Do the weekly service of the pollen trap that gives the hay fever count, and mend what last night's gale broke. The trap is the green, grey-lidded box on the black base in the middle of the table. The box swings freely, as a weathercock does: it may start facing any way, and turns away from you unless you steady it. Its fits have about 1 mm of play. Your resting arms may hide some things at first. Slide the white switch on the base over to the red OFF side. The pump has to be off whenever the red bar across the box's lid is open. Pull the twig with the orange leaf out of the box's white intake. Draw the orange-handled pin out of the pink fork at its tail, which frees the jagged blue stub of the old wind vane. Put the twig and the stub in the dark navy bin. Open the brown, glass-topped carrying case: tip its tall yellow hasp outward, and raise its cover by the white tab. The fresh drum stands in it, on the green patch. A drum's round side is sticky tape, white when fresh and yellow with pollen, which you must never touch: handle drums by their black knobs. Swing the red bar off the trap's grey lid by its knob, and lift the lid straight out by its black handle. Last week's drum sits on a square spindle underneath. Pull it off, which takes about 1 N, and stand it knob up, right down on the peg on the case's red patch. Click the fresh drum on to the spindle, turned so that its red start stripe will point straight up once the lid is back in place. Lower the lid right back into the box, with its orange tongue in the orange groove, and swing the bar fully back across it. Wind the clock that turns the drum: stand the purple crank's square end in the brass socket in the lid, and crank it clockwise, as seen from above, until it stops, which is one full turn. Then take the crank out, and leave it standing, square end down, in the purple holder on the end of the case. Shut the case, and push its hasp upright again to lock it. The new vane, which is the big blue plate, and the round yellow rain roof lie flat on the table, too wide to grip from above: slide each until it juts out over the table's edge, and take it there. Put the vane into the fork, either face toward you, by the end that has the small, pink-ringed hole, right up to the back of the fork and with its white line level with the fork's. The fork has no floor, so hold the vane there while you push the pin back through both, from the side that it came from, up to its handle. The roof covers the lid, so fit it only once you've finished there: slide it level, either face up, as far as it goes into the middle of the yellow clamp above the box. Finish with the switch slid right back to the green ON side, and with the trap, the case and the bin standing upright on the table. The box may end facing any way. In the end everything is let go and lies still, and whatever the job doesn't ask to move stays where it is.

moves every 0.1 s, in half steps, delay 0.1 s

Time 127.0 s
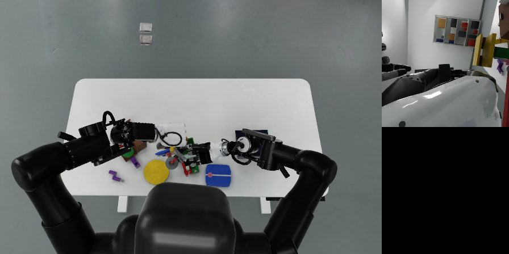C568 R483751328401489512491599511015e582689294 L479733324491599487597512521018e415644282

L498504528500486498500
L500502520500490498500
L497508516500492498500
L491514517500492498500
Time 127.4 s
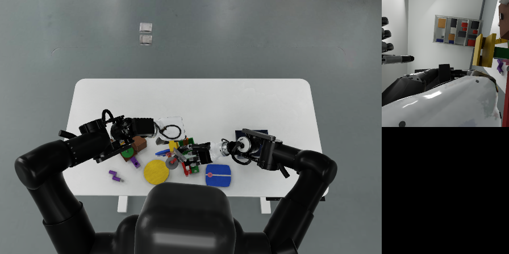C568 R483751328401489512491599511015e582689294 L477734329493599486595511529018e415646284

L491516517498490498500
L492514519498490498500
L492516519500490500500
L492516519500490500500
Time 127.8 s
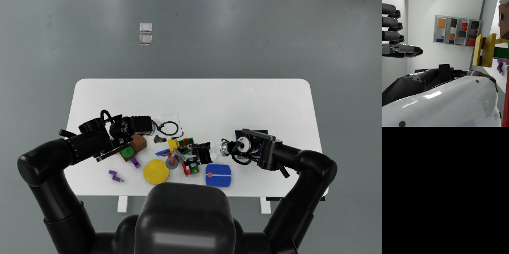C568 R483751328401489512491599511015e582689294 L475737333494599485593511536018e415648286

L492516519500492498500
L493514517500492498500
L493516515500494500494
L491518515500494500494
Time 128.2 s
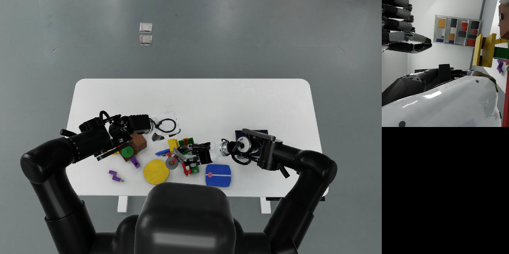C568 R483751328401489512491599511015e582689294 L472741336495599484590512541016e415650287

L489518515500492500500
L489518515500492500500
L491518515498494498500
L491520515498494498500e493520511
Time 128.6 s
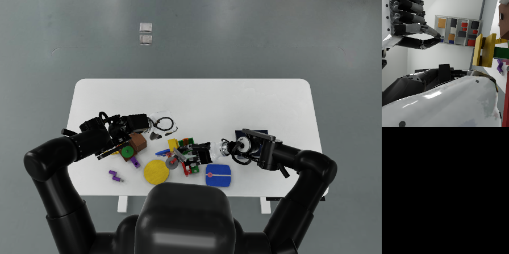C568 R483751328401489512491599511015e582689294 L469745339494598483588513546012e415653289

L491520515500492500500
L489518515500492500500
L489518515500494500500
L489520513500494500500
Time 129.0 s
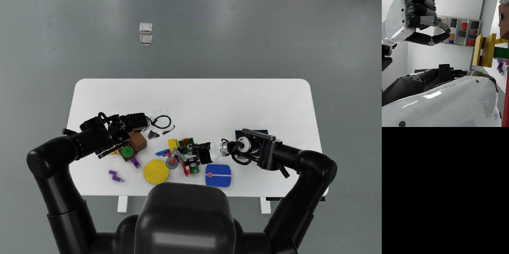C568 R483751328401489512491599511015e582689294 L466749342495598482585514550012e414656291

L491520513500492500500
L491520515500492500500
L491520515500494500500
L491520513500494500500
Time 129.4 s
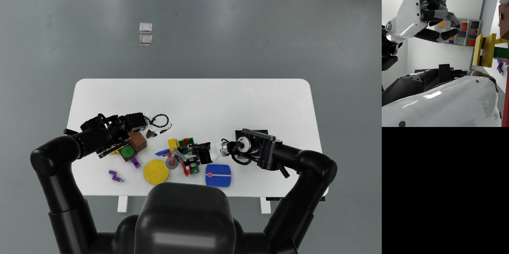C568 R483751328401489512491599511015e582689294 L463754345494598482582515555012e415659292

L491520513500494498500
L491520515500494498500
L489520515500492500500
L491520513500494500500
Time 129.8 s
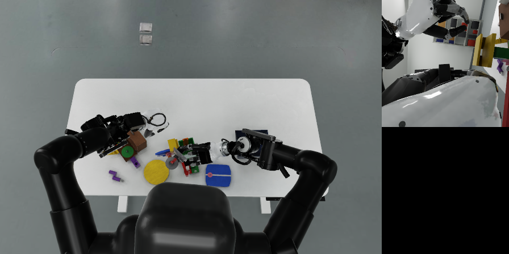C568 R483751328401489512491599511015e582689294 L460758348495598481580515559012e414662294

L491520513500494500500
L491520515500494500500
L491520515500494500500
L491520515500492502500
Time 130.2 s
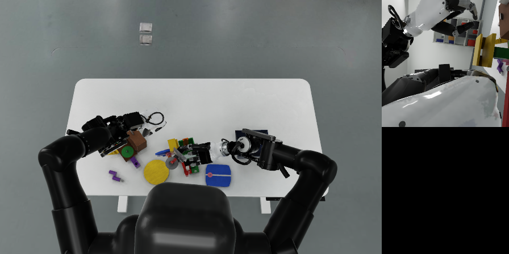C568 R483751328401489512491599511015e582689294 L457762350494598481577516562012e415665295

L491520513500492502500
L491520513500494500500
L489520515500494500491
L491520515500494500491
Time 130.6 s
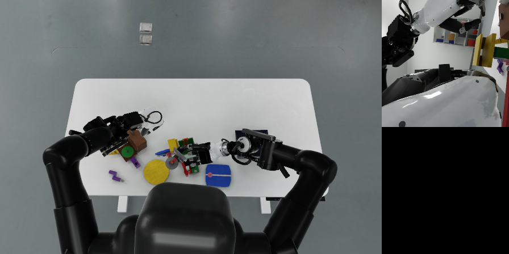C568 R483751328401489512491599511015e582689294 L454767353494598481573518566006e416669297

L491520513498494500500
L491522513498494502500
L491522515500494502500
L491522515500492500500
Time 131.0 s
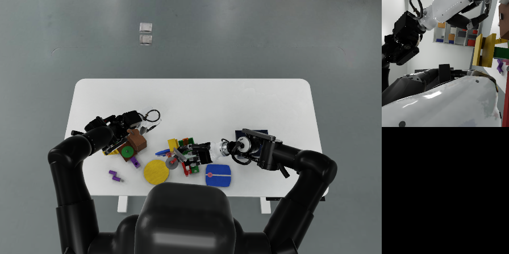C568 R483751328401489512491599511015e582689294 L451771356493598480570519569000e416673298

L489520515500492500500
L491520515500494502500
L491520515500494502500
L493520515500494502500
